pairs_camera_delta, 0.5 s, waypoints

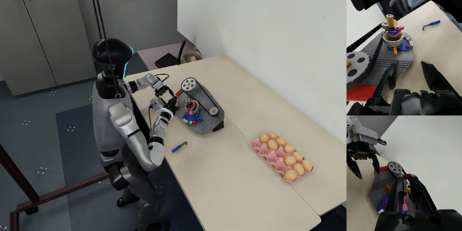R 4 -79 1118, 34 -76 56, 58 -30 -76, 10. L -16 -79 1260, 64 72 -27, -75 66 -5, 49. Camera 863, 0 -74 -67

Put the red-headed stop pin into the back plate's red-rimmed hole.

R: position x=+12 y=+10 z=-12 rotation rx=-3.1 ry=-26.6 rz=+22.0 grip=-10 | L: position x=+1 y=+1 z=+10 rotation rx=+3.4 ry=+0.3 rz=-0.3 grip=+1
